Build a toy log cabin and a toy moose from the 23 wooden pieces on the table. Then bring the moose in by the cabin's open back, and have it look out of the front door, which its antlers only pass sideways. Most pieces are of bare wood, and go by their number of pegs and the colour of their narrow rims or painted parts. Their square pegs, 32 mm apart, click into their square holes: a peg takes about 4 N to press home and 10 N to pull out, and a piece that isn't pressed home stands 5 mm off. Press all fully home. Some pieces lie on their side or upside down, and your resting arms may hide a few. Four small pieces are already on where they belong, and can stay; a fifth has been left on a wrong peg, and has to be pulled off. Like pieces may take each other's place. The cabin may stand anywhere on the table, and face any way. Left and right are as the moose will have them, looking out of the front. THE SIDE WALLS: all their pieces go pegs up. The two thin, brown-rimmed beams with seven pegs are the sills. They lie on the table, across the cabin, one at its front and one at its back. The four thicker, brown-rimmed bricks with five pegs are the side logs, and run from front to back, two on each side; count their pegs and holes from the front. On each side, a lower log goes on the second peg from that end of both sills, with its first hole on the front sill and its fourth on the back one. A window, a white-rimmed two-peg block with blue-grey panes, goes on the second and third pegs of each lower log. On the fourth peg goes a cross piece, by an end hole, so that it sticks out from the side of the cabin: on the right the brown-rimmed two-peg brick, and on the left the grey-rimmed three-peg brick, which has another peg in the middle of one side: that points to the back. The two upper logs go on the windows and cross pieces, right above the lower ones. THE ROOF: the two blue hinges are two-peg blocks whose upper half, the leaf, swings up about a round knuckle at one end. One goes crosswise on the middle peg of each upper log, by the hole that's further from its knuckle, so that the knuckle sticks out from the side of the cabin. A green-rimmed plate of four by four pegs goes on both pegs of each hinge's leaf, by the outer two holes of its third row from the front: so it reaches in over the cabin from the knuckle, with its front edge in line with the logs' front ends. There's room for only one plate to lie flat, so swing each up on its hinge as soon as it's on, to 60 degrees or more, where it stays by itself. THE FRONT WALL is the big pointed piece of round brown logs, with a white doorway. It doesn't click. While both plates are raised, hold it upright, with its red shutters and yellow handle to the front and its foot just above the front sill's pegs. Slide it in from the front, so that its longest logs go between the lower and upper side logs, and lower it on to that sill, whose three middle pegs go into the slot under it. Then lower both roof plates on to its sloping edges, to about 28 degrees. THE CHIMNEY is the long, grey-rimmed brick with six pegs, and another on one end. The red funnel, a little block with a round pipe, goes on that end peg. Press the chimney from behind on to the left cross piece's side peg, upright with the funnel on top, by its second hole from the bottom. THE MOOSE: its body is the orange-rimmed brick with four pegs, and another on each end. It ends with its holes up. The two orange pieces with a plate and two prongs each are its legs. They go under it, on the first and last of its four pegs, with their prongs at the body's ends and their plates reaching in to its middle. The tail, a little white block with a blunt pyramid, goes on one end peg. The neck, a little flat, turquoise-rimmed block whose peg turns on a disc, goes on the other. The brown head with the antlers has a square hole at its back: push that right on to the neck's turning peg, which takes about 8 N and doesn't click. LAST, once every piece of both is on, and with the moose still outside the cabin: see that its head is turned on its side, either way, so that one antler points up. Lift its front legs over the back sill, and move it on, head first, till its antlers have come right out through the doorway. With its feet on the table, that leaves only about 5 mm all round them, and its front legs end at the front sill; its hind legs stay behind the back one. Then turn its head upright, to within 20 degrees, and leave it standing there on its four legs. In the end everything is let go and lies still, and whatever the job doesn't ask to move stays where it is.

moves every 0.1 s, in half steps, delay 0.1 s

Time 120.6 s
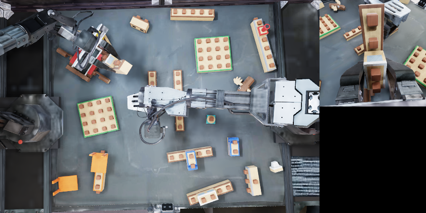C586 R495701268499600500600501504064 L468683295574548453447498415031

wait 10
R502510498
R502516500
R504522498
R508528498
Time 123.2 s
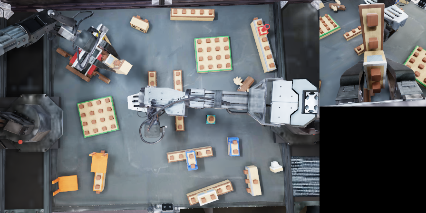C586 R495705269499600500600501504064 L468683295574548453447498415031

R504504500
hold
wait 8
R498506500
R500512500
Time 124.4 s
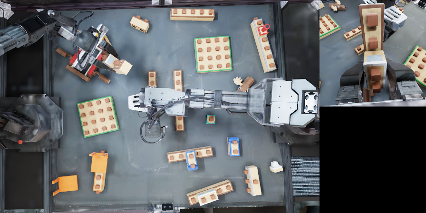C586 R495706269499600500600501504064 L468683295574548453447498415031

R502518498
R502518500
R502520500
R502514500
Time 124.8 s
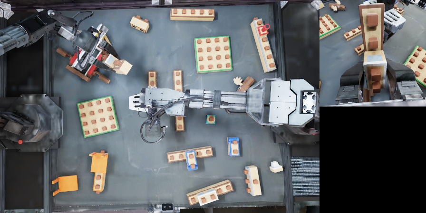C586 R495709269499600500600501504064 L468683295574548453447498415031

R500508500
hold
hold
hold
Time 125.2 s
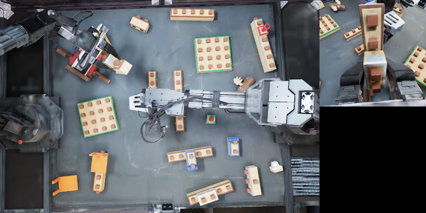C586 R495710269499600500600501504064 L468683295574548453447498415031

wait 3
R496498498
R498498500
R496498500500500502460
R496498500500500502460
R498498500502500500460
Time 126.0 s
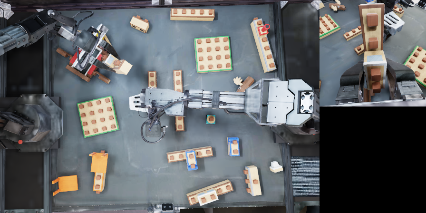C586 R495710269499600500600501504032 L468683295574548453447498415031

R498498500502500500469
R498498498500500502470
R500500500500500500470
R500500500500500500470
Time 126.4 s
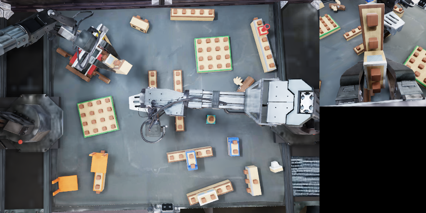C586 R495710269498600501600501504031 L468683295574548453447498415031

hold
hold
R502476498
R504452498
R496456498
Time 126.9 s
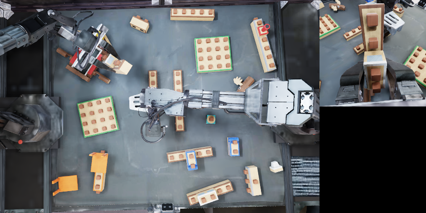C586 R496709269501600501600499504031 L468683295574548453447498415031

R486462499
R486484499
R492502500
R494504500
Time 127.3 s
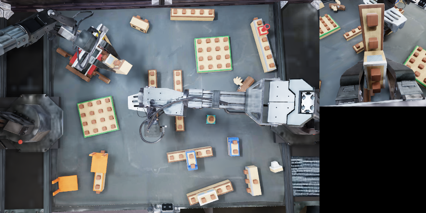C586 R494707269500600501600500504031 L468683295574548453447498415031

hold
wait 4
R504504496
hold
hold
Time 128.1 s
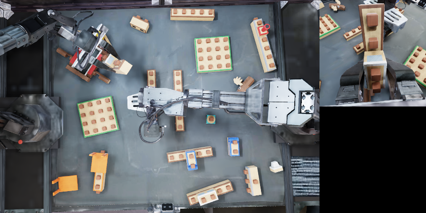C586 R494707269499600501600501504031 L468683295574548453447498415031

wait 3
R500504500
R498508500498498500490
R500514500
R498514500
R500514502
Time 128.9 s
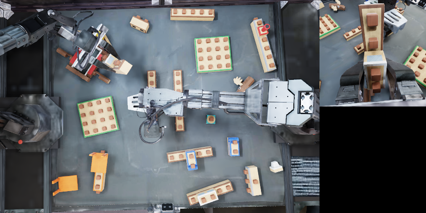C586 R494708268499600500600501504031 L468683295574548453447498415031

R500514502
R502510502
R500508500
R500504500
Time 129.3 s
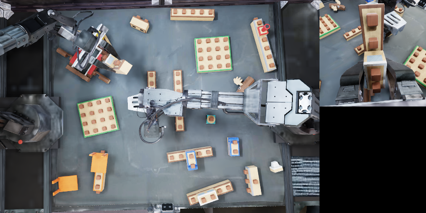C586 R494709268499600500600501504031 L468683295574548453447498415031

R500504502
hold
R500504502
hold
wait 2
